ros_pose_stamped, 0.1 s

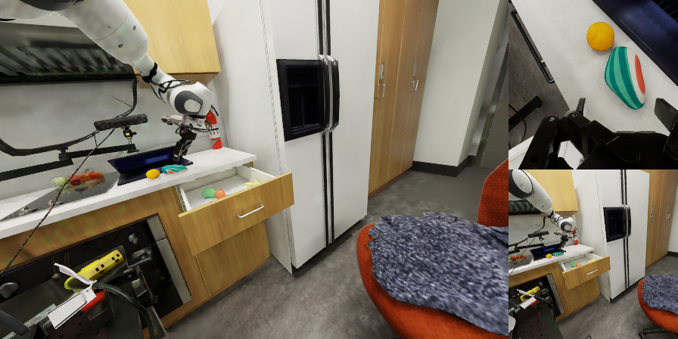R 500 434 222, -37 48 -80, 71 70 9, 87. Camera 252 -374 355, 62 72 -31, 71 -69 -16
pose: {position: {x: 0.4995, y: 0.4344, z: 0.2220}, orientation: {x: -0.354, y: -0.880, z: -0.161, w: 0.274}}
gripper: {position: 0.0865}

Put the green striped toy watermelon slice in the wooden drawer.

pose: {position: {x: 0.5064, y: 0.4516, z: 0.2238}, orientation: {x: -0.338, y: -0.878, z: -0.172, w: 0.292}}
gripper: {position: 0.0870}
